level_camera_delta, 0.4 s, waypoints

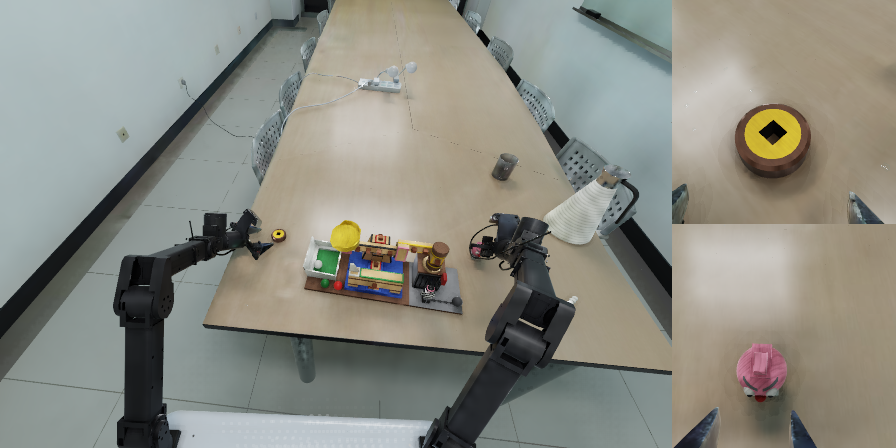R 493 708 560, 13 71 69, 98 -1 -17, 33. L -232 777 643, 66 50 55, 63 2 -77, 78. Camera 820, 1 74 67, 100 -2 0

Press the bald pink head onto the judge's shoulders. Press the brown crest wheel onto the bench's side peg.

R504541538500499501500 L534527530500494499501
